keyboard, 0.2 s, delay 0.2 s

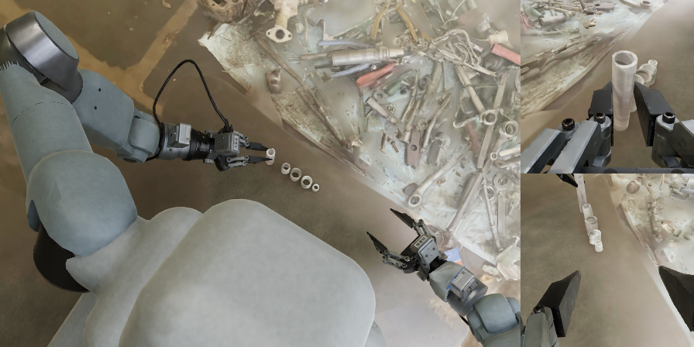R 254 1352 129, -62 44 65, 73 0 69, 70. L 17 1376 280, 90 44 -3, -3 0 -100, 18. Camera 1467, 0 99 17, 100 0 0

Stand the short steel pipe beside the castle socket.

L> x18
